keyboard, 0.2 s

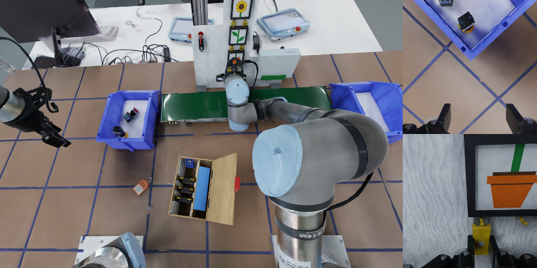R 95 705 634, 0 60 80, 100 1 -1, 19. L -501 544 249, 0 100 0, 71 0 -70, 68. Camera 814, -5 91 41, 100 6 0

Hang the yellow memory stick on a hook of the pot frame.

R> a1 f2 w1 i2 x12 L> x1
